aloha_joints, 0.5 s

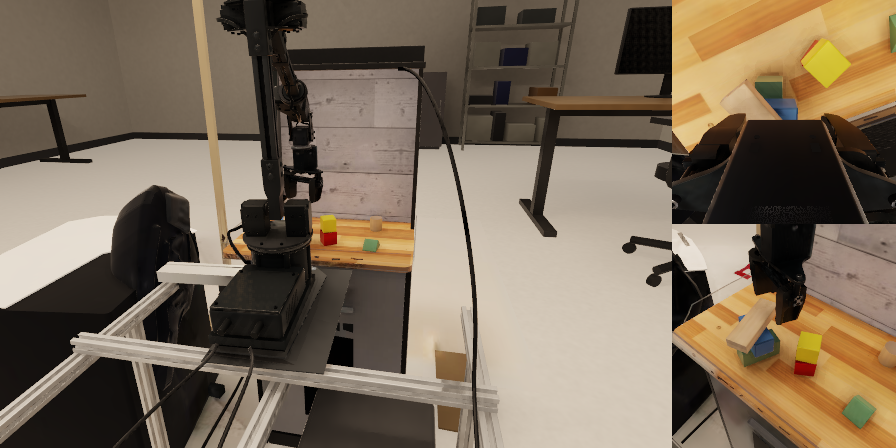R joints 4 -1 36 2 56 29, 245 26 113, 0 0 -100, -43 -90 0, 51. Camera -522 -177 341, 92 16 -35, 17 -99 -1
[0.075, -0.013, 0.629, 0.036, 0.985, 0.498, 0.99]

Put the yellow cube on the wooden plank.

[-0.028, 0.035, 0.603, 0.035, 0.976, 0.735, 0.99]
